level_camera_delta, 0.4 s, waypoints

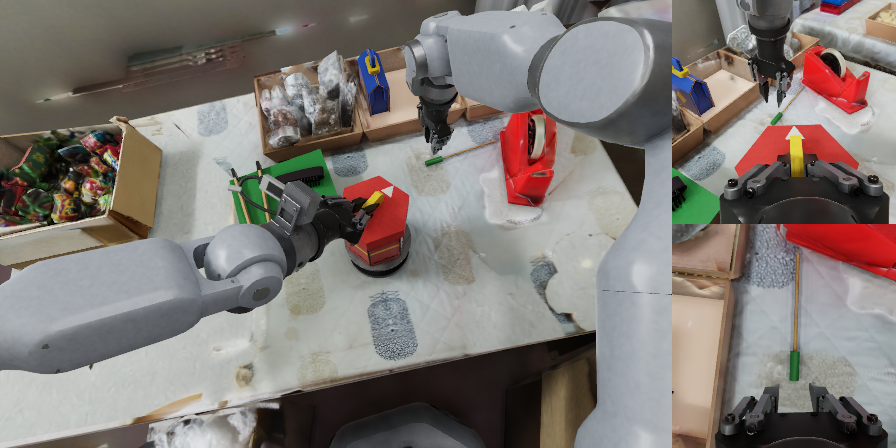R 101 775 547, 1 100 8, 32 7 -95, 33. L -26 643 344, 52 63 58, 74 0 -67, 12. Camera 851, -13 89 43, 99 14 0

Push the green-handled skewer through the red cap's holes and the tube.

R505563505492503497493 L500500500500500500488
